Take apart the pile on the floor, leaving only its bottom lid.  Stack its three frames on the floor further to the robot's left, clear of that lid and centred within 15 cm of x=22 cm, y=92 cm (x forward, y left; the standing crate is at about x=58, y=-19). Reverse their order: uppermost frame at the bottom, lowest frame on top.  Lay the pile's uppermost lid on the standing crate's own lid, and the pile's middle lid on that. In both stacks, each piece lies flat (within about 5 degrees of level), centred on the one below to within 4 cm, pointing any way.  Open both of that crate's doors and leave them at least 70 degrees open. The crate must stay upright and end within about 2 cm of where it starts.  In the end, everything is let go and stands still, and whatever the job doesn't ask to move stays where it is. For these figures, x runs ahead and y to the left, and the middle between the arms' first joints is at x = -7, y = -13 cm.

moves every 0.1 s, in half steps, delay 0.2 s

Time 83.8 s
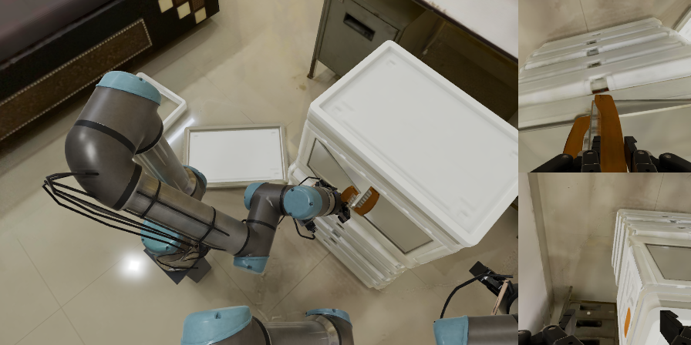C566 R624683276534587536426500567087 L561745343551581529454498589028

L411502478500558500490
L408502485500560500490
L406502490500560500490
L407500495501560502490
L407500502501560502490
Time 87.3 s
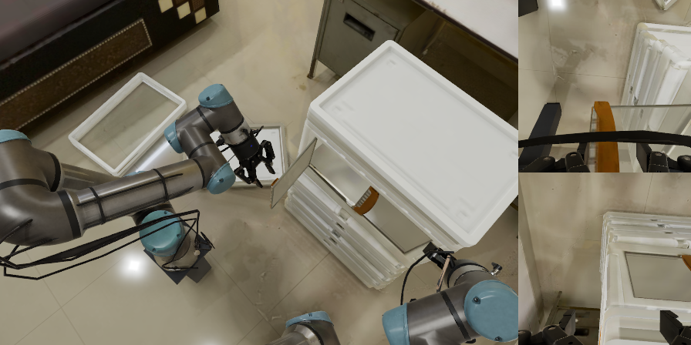C566 R606700291534587536426501567087 L505736361543583464566499576066

R389620617505504497500 L470420554502500499518
R395618618507506496500 L480448536500500500506
R400616620508506495500 L488468522
R409616621510508494500 L493484511
R412616624510508494500 L496492505
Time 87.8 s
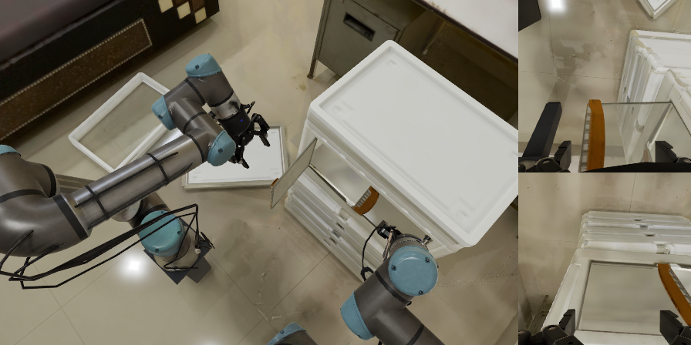C566 R590718309536586537428500569087 L501724369543583464566498576087

R421610618510508494500
R428604611510508494500
R443584590508506495500
R455566571507506496500
R469544545505504497500
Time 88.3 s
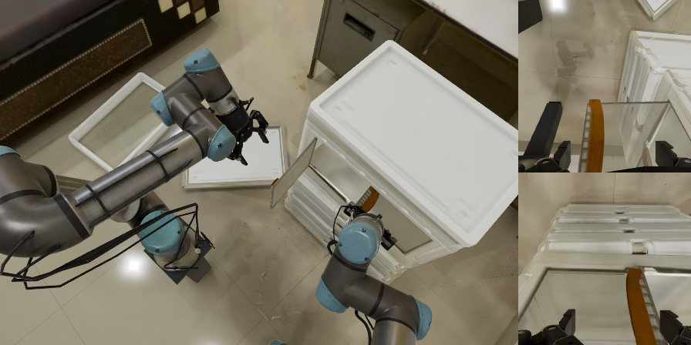C566 R578734327540582540431499572087 L500723370543583464566499576087

R481526526
R490514514
R494506506
R499504503
hold
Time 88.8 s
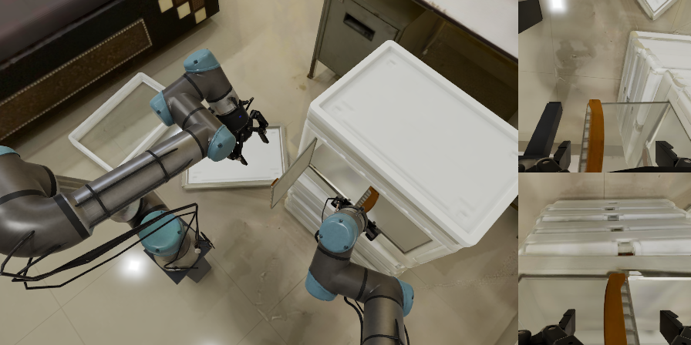C566 R574739332542581541432498573087 L500723370543583464566499576087

hold
hold
hold
hold
R506508506500500500460
R512516511500500500460
